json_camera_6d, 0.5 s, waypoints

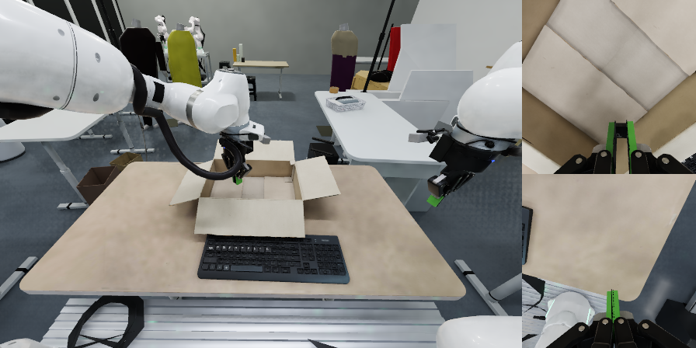R 446 67 514, -2 79 61, 94 -20 28, 0. L -83 19 702, -1 78 62, 69 46 -56, 14. Camera 574, 2 -79 -61
{"right": {"position": [0.446, 0.067, 0.514], "rotation": [-0.342, -0.580, 0.739, 0.940, -0.198, 0.279], "gripper": 0.000}, "left": {"position": [-0.083, 0.019, 0.702], "rotation": [0.721, -0.425, 0.547, 0.693, 0.458, -0.557], "gripper": 0.014}}

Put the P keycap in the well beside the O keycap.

{"right": {"position": [0.446, 0.067, 0.514], "rotation": [-0.342, -0.581, 0.739, 0.939, -0.197, 0.280], "gripper": 0.000}, "left": {"position": [-0.044, 0.051, 0.639], "rotation": [0.869, -0.306, 0.389, 0.495, 0.556, -0.668], "gripper": 0.000}}
